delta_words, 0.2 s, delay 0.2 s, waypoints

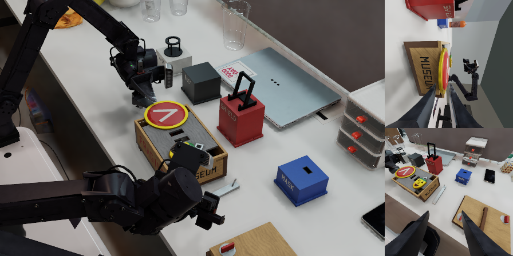R 10 691 606, 45 53 72, 85 0 -52, 60. L -103 799 1013, 50 13 -85, 5 -99 -12, 27. Camera 890, 0 66 75, 100 0 0

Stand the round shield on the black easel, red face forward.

R right 0 tipaway 0 close 1 L right 6 down 2 near 16 tipnear 1 tipleft 1 close 6
